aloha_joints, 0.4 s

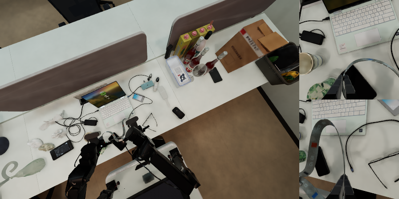R joints 26 98 102 -65 -6 28, 370 -112 218, 36 28 -89, 2 -96 -29, 0. L joints -30 108 112 -67 -14 -12, 411 120 209, 49 -1 -87, -22 -97 -11, 4. Camera 414 -252 847, 15 -7 -99, -43 -90 0
[-0.524, 1.887, 1.949, -1.165, -0.244, -0.205, 0.04, 0.453, 1.718, 1.779, -1.140, -0.099, 0.493, 0.00]

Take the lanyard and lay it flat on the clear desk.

[-0.521, 1.892, 1.956, -1.165, -0.246, -0.204, 0.00, 0.452, 1.716, 1.783, -1.146, -0.098, 0.492, 0.36]
